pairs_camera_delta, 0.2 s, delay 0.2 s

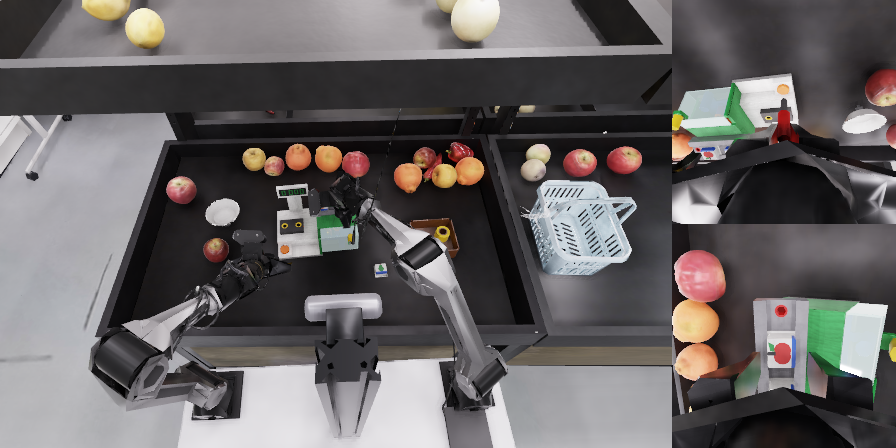R 22 -62 1118, 1 7 100, 10 99 -7, 43. L -178 93 991, 7 -10 99, -100 -4 7, 12. Camera 1084, -2 -54 -84

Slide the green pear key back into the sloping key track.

R: position x=+33 y=+38 z=-24 rotation rx=-9.9 ry=-1.6 rz=+0.3 grip=+1 | L: position x=+0 y=+0 z=+0 rotation rx=-0.1 ry=-0.1 rz=+0.1 grip=-12
